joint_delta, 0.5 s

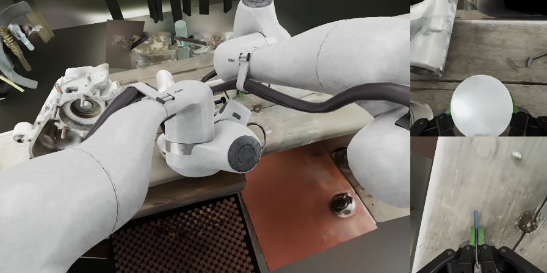R joints 16 53 -13 -81 14 131 74, 716 -272 14, -1 0 -100, -96 -29 1, 6. L joints -17 51 -27 -92 92 143 -104, 624 -114 49, 64 -3 -77, -2 -100 1, 70. Camera 255 29 759, 42 -16 -89, -35 -94 0

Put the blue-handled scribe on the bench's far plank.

R490511503522503496513494 L494517507519504507519460
